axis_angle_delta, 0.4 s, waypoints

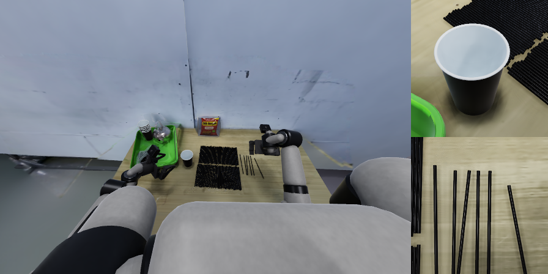R 489 -211 166, 48 -1 -88, -3 -100 0, 89. L 429 251 145, 62 -65 -43, -72 -69 0, 89. Base. Camera 65 61 699, 69 1 -72, 2 -100 0

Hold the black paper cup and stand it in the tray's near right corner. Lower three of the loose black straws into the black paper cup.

right position: 0.0 0.0 0.0; rotation: 0.63 -0.75 0.20 0.1
left position: 0.0 0.0 0.0; rotation: -0.99 0.06 -0.09 0.1
base: 2.0 -0.2 0.0
